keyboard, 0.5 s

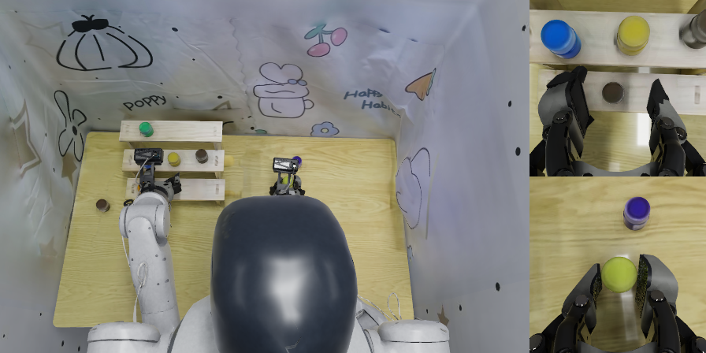R 71 1225 450, 7 64 76, 100 1 -10, 34. L -270 1131 430, -2 70 71, 100 0 3, 55. Camera 1288, 0 93 36, 100 0 0

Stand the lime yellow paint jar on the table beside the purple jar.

R> d23 f30 w9 x12 L> d75 r21 w29 k1 e1
